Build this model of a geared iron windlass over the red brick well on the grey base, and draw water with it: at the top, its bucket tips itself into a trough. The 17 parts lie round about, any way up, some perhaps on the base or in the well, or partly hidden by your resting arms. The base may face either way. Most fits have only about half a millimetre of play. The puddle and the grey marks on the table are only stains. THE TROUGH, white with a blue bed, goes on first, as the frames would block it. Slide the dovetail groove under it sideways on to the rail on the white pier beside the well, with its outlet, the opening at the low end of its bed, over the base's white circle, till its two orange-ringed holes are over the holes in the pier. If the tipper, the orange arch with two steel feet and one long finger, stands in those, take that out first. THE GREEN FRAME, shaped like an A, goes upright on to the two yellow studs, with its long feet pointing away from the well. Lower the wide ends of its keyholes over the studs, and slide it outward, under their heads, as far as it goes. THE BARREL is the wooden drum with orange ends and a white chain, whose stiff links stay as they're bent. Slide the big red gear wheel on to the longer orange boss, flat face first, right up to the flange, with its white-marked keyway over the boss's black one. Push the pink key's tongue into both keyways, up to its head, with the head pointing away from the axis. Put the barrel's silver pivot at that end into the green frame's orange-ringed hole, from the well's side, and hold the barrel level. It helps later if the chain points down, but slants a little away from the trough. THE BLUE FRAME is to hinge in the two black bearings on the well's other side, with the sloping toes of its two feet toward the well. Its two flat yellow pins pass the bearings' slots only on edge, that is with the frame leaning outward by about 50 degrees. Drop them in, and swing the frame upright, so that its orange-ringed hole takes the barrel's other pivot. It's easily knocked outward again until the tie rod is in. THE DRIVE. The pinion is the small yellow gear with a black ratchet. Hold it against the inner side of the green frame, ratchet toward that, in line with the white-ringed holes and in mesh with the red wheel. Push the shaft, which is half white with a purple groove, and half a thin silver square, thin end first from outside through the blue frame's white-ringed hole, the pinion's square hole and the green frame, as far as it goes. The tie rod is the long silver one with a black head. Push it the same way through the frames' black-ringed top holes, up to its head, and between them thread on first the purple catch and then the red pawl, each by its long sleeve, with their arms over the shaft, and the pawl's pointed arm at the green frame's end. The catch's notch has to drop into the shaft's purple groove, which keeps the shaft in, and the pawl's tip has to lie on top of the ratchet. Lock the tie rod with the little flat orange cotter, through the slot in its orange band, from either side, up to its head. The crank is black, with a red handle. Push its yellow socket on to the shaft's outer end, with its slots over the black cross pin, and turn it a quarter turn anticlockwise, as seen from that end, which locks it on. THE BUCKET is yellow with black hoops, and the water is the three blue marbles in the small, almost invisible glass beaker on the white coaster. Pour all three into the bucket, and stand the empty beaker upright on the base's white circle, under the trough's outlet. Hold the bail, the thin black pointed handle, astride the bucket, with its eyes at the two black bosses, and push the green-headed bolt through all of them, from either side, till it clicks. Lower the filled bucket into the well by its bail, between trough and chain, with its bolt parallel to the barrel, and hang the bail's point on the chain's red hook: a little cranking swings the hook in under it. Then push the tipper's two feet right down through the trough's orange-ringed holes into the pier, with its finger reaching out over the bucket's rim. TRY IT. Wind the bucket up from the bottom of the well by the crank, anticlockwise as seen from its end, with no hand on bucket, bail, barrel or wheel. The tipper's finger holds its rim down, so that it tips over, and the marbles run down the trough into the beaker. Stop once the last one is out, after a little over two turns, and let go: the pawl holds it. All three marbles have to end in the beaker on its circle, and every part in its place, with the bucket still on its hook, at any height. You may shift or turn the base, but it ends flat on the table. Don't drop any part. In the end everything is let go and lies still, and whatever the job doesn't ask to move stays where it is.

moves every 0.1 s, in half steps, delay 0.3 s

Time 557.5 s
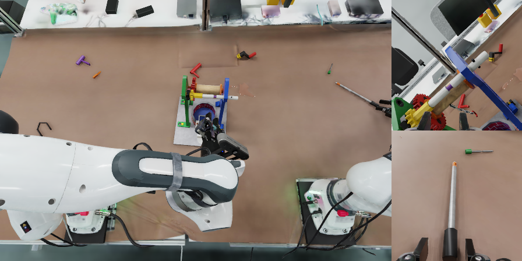C571 R726728360436556552563500577041e680611312 L511658315502530595571566477031e410571256

hold
hold
hold
hold
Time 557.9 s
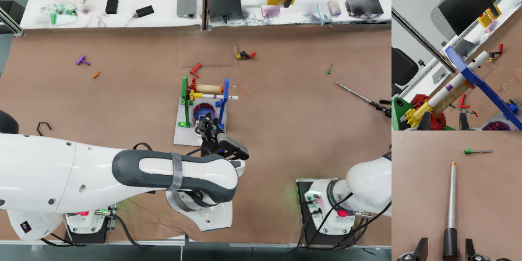C571 R726728360437556553563499577041e679611312 L511658315502530595571566477031e410571256

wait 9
R503502499500500500460
R503500499500500500460
R503502499500500500460
R503502499500500500475
R503502499500500500483
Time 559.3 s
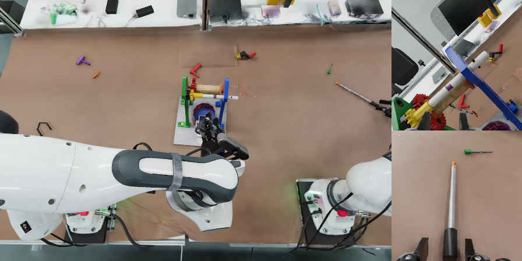C571 R726728360437556553563499577033e679611312 L511658315502530595571566477031e410571256

R503502499500500500483
R503502499500500500483
R503502499
R503502499
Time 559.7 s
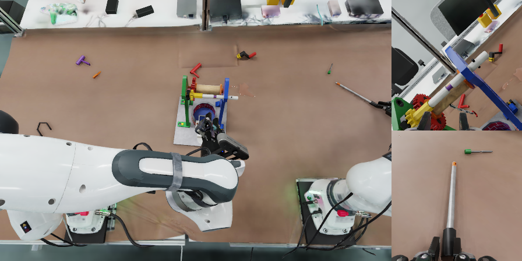C571 R726728360437556553563499577016e679611312 L511658315502530595571566477031e410571256

R502502501
R502502501
R502502501
R500502500
R500502500
hold
R500480500
R500460500
R482436498500498500490
R461412498499494502490
R417388490501490503490
R384374483499486504490e426372441
R396398483498488506490e442388442
R385400478498488506490
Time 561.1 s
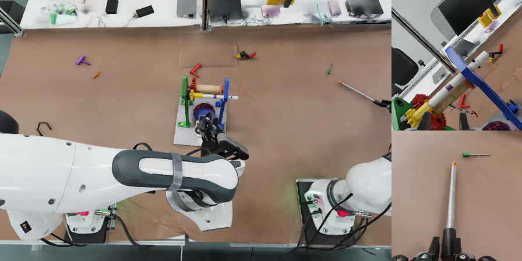C571 R727723360437558553563497578016e677607311 L511658315502530595571566477031e410571256

R378402474499488504490
R362400468499484504490
R348396468499482502490
R382418474499488502490e448402391
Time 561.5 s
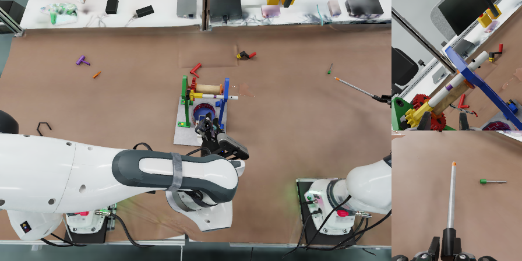C571 R714709359433557548557497582016e668594306 L511658315502530595571566477031e410571256

R395428478499490502490e461414385
R406436475501490503490
R405436473501488503490
R421446478499490502490
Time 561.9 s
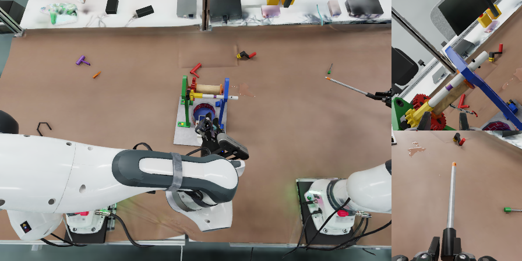C571 R697698357429557542549497587016e660582296 L511658315502530595571566477031e410571256

R417444480499490502490
R412444480500490500490
R404440479500488500490
R417446480500490500490
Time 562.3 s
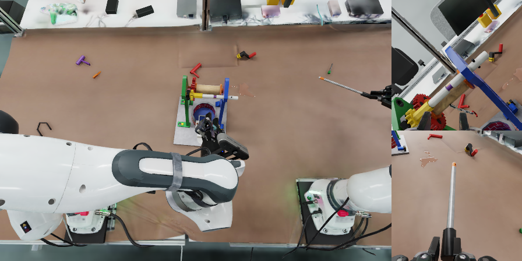C571 R686692354427555539545496589016e656574284 L511658315502530595571566477031e410571256

R414442481500490500490
R414442478500488500490
R405440477501488498490
R421448481501490498490
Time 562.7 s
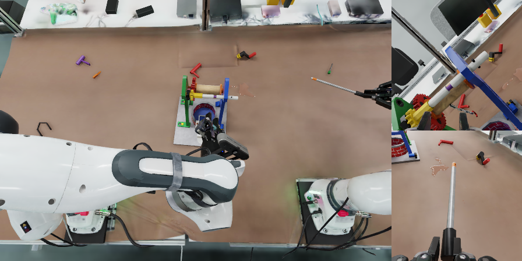C571 R675687353424555535540497592016e655569273 L511658315502530595571566477031e410571256

R418446482501490498490
R415446479501490498490
R409446478501488498490
R424454480502490497490
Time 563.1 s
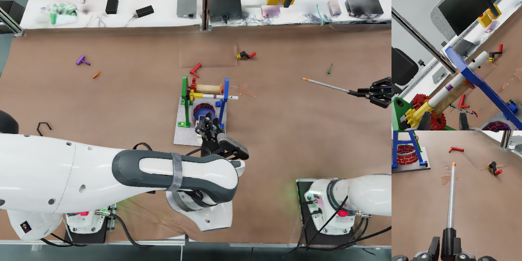C571 R664681351422555531535497594016e654567261 L511658315502530595571566477031e410571256

R422452479502490497490
R421452478501490496490
R412450477501488496490
R427456480502490494490
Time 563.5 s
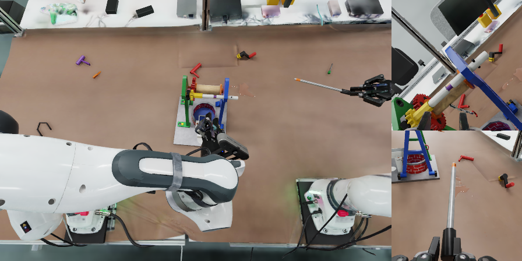C571 R653677350420554527530497595016e654566252 L511658315502530595571566477031e410571256

R424456480502490494490
R422456479502490494490
R414454478502488494490
R428462481502492494490
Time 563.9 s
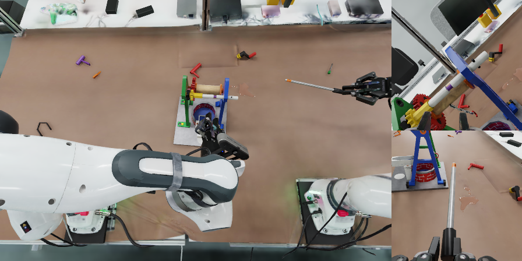C571 R640671348418553523524496597016e653566243 L511658315502530595571566477031e410571256

R427460483502492494490
R423460482503492495490
R413456483502492497490
R428460485502494497490
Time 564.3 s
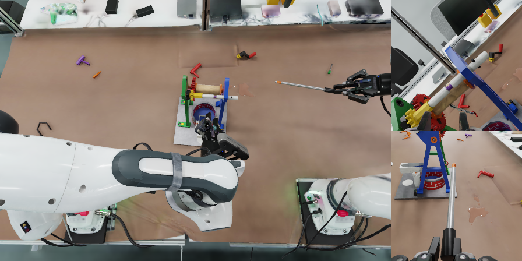C571 R629667346418554518519496598016e652567236 L511658315502530595571566477031e410571256

R424458488504496498490e515518442
R420456490504496498490e515518445
R410454490503496499490
R407454491503496499490
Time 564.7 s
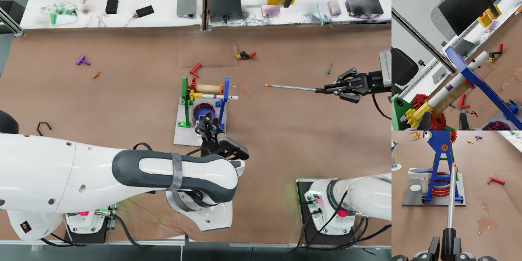C571 R619664344417554513513496599016e652568232 L511658315502530595571566477031e410571256

R415456491504496498490
R431462492
R442468493
R453472495503502499490
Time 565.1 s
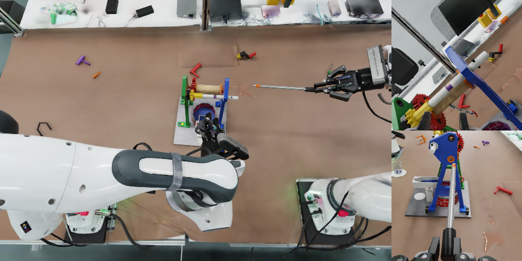C571 R605659343417554510508495600016e653569229 L511658315502530595571566477031e410571256

R460476495
R471478497
R475480498
R475480498
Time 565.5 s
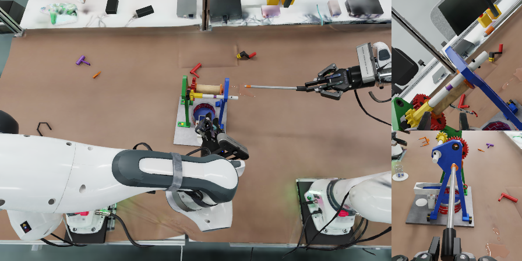C571 R597657343417555508506495600016e654570228 L511658315502530595571566477031e410571256

R475480498
R472482498
R474482499
R479482498
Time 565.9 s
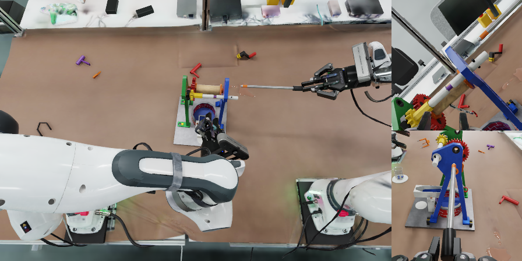C571 R594657343417555508506495600016e654570228 L511658315502530595571566477031e410571256

R485482497
R489482498
R492484497
R492484497
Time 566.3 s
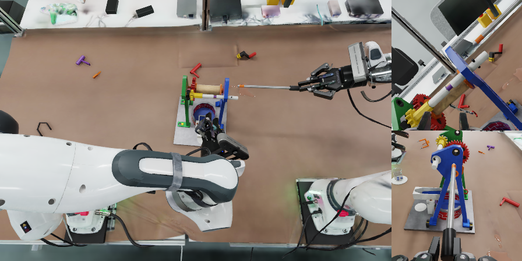C571 R591657343417555508506495600016e654569228 L511658315502530595571566477031e410571256

R492484497
R492482497
R494482498
R494482498
R495484497
R495486497
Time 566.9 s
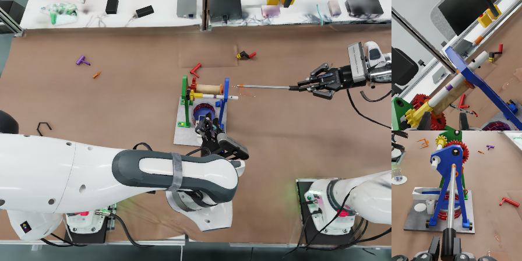C571 R591657343417555508507495600016e654570228 L511658315502530595571566477031e410571256

R495486497
R495486497
R495486497
R495488497
R498492496
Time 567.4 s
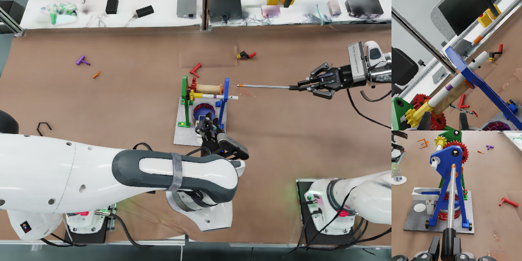C571 R591656343417555509507495600016e654570228 L511658315502530595571566477031e410571256

R499496497
hold
hold
hold
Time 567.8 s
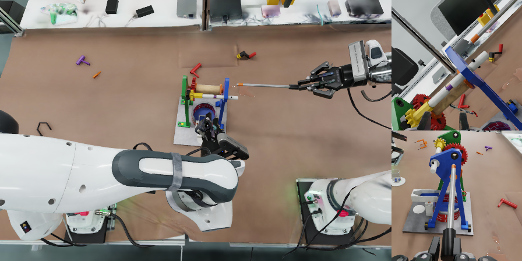C571 R590654343417555510508494600016e654570226 L511658315502530595571566477031e410571256

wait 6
R497500501499498502490
R492500502
R488498504499498504490
R483498503500498507490
R485500504
R487504506
R491506506
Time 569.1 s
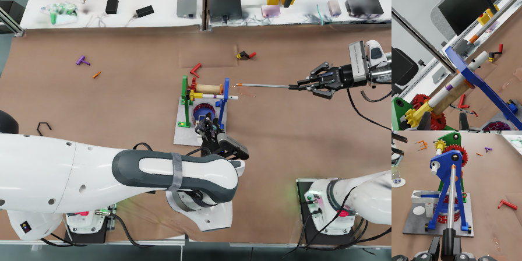C571 R589654343416554510508494600016e655571225 L511658315502530595571566477031e410571256

R491506506
R492508509
R490508508
R490508508
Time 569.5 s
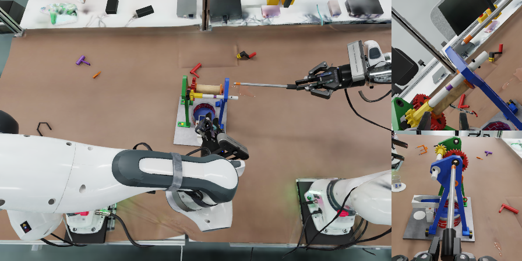C571 R587653342415552510508495600016e655571226 L511658315502530595571566477031e410571256

R490510508
R490510508
R490510508
R489510509
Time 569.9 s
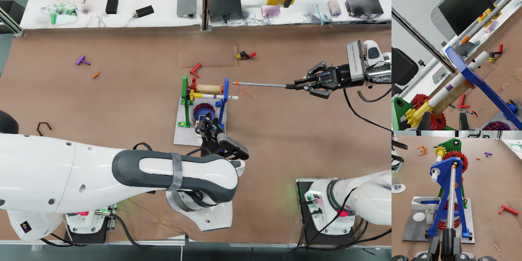C571 R586653343415552510508494600016e655571226 L511658315502530595571566477031e410571256

R489510509
R492512509
R494512508
R496512509
